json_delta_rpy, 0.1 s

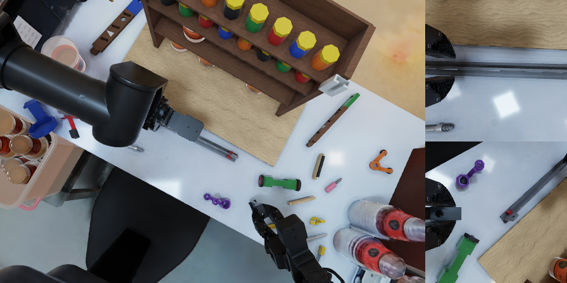R 286 -278 111, 31 41 -86, 79 -61 -1, 18. L 383 89 57, 5 0 -100, -100 -3 -5, 26. Camera 303 -47 840, 12 -4 -99, 47 -88 9

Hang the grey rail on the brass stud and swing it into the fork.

{"right": {"position": {"x": -0.1, "y": 0.0, "z": -1.2}, "grip": 0.00}, "left": {"grip": 0.24}}
